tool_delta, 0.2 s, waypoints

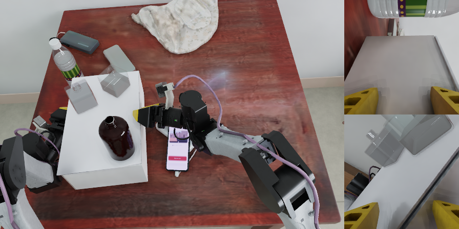R -140 696 432, -95 11 28, 27 74 62, 55. L -382 760 469, 27 9 96, 0 -100 10, 53. Camera 847, -6 86 52, 100 6 0

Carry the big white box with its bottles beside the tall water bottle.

R489479512513505488499 L470470498503485497503
